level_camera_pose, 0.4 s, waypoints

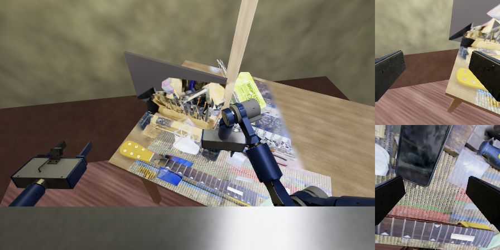R 145 683 374, 10 98 17, 99 -7 -15, 85. L -394 551 327, 0 38 92, 100 2 -1, 86. Base. Camera 761, 0 79 61, 100 0 0
R536671344510598517599493485085 L402638332500538592600502499086 B500500500

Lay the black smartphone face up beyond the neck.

R532670356514597520586498449086
